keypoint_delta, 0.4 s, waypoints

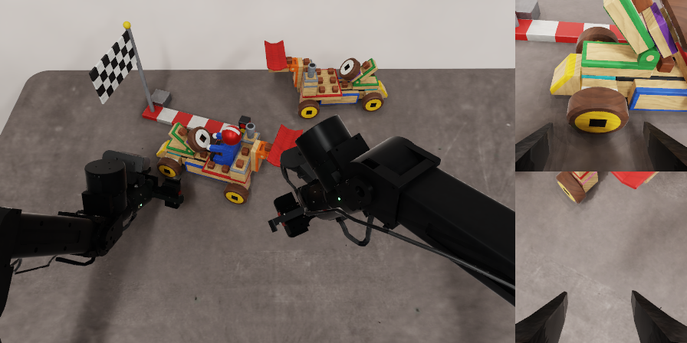R 78 558 320, -24 91 35, 89 6 46, 49. L -196 678 472, 31 50 81, 94 -6 -32, 69. Camera 714, 0 81 58, 100 0 0

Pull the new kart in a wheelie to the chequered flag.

R500500500504501502496500498 L508511520503500499495500502
